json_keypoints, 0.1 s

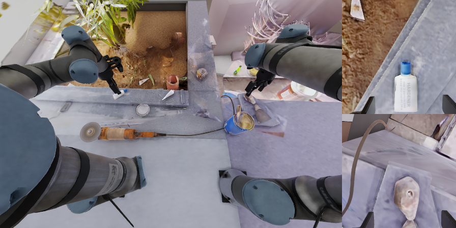R 491 -463 79, -24 -11 -96, 41 -91 0, 87. L 496 352 97, 0 0 -100, -84 -54 0, 87. Camera 116 4 648, 37 3 -93, 3 -100 -2
{"right": {"points": [520.2, -450.1, 195.2, 469.2, -414.0, 79.6, 513.4, -511.7, 79.3]}, "left": {"points": [496.0, 351.4, 217.3, 450.5, 322.8, 97.4, 541.1, 380.4, 97.3]}}

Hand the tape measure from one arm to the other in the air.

{"right": {"points": [520.5, -450.1, 200.5, 470.0, -413.8, 84.7, 514.4, -511.8, 84.6]}, "left": {"points": [495.9, 351.4, 217.3, 450.5, 322.9, 97.3, 541.0, 380.4, 97.3]}}
